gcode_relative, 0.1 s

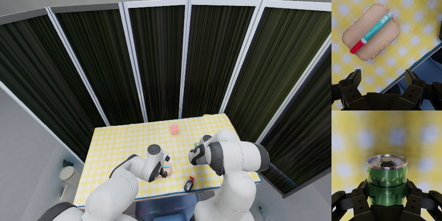R 449 -292 44, 17 -1 -99, 3 100 -1, 54. L 286 49 161, 0 0 -100, -64 -77 0, 76. Camera -71 -7 1138, 70 -2 -72, -7 -100 -3

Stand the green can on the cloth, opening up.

T1 G91 G1 X0.2 Y-0.2 Z7.7
T2 G91 G1 X-0.2 Y0.7 Z0.7 A0.0 B-0.1 C0.1 S76.3
